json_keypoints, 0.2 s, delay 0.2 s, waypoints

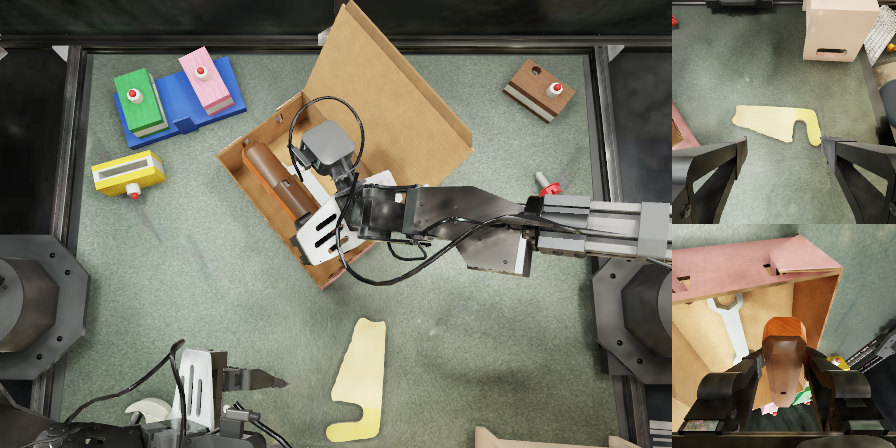R 114 38 92, 14 53 -84, -60 72 35, 36. L -116 67 186, -2 -71 -71, -100 1 1, 57. Camera -1 2 712, 18 1 -98, 1 -100 0
{"right": {"points": [96.6, -25.8, 192.6, 130.6, 17.7, 82.5, 96.8, 57.8, 102.1]}, "left": {"points": [-113.9, 151.7, 270.5, -154.8, 67.5, 186.0, -77.5, 66.4, 185.1]}}

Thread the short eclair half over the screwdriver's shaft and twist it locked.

{"right": {"points": [93.9, -13.4, 151.2, 117.1, 44.8, 48.3, 104.7, 58.8, 55.3]}, "left": {"points": [-114.3, 151.4, 270.7, -154.9, 67.6, 185.7, -77.3, 66.2, 185.4]}}
